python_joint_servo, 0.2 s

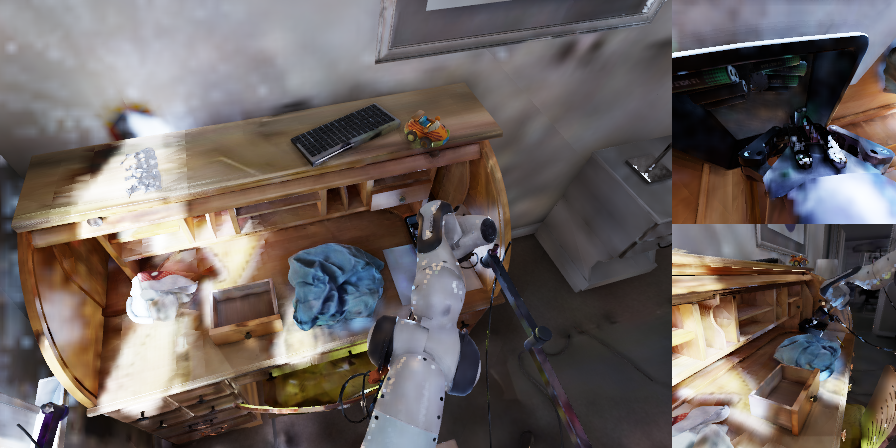R joints -36 74 -3 -46 53 134 -65, 745 -454 238, 62 21 -76, 0 97 26, 18. Camera 67 37 1334, 57 -17 -80, -27 -96 1
arm.servo_j([-0.636, 1.299, -0.049, -0.807, 0.925, 2.345, -1.126])
arm.gripper.move(0.018)

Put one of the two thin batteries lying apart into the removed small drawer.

arm.servo_j([-0.636, 1.360, -0.048, -0.728, 0.920, 2.349, -1.111])
